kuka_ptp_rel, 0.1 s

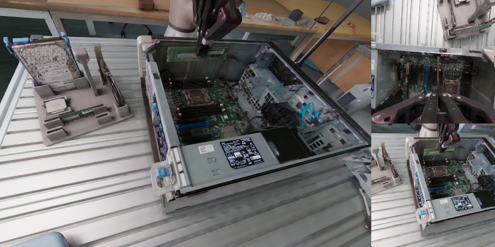R joints 58 -102 113 -100 -90 -126, 410 -94 244, 0 0 -100, -100 -7 0, 1. Camera 678 -231 396, -52 30 -80, 26 95 18

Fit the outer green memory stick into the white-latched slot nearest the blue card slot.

PTP_REL {A1 0.73, A2 1.40, A3 2.81, A4 -4.31, A5 -0.01, A6 1.05}
GRIP(0.2)
